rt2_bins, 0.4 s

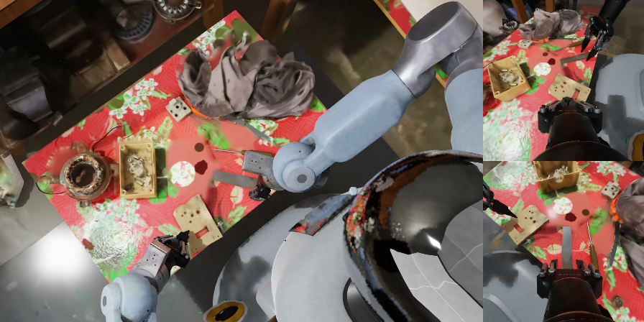R 270 -32 12, 21 17 -96, 63 -78 0, 51. L 272 168 22, 21 -53 -82, -93 -37 0, 0. Camera 113 129 1287, 17 -13 -98, -62 -78 0

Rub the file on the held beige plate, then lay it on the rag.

0 129 129 128 127 128 127 255 128 128 122 128 128 128 255
